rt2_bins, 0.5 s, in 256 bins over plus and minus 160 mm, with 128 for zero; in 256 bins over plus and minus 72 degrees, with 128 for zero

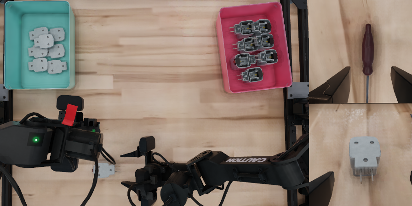R -163 73 64, -1 91 -41, 100 2 1, 70. L -53 206 71, 0 0 -100, -100 9 0, 36. Camera -3 3 700, 4 -2 -100, -1 -100 2

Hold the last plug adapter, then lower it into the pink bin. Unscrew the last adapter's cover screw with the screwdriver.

0 124 153 108 128 128 131 45 128 128 94 127 128 127 141
